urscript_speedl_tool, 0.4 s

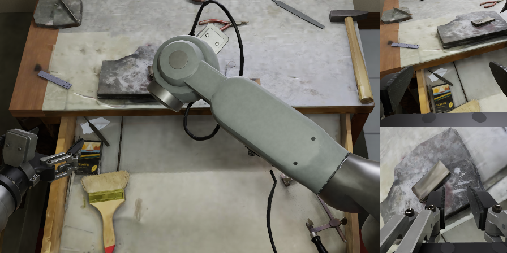R -57 796 610, -9 83 55, 77 40 -49, 28. L -269 748 447, 25 50 83, 96 0 -28, 84. Camera 859, -4 85 52, 100 5 0

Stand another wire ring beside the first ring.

speedl(in_tool([0.064, 0.049, -0.010, -0.16, -0.38, 1.08]), a=5) # right
rq_move(181) # right
speedl(in_tool([0.000, 0.000, 0.000, 0.00, 0.00, 0.00]), a=5) # left
rq_move(42) # left
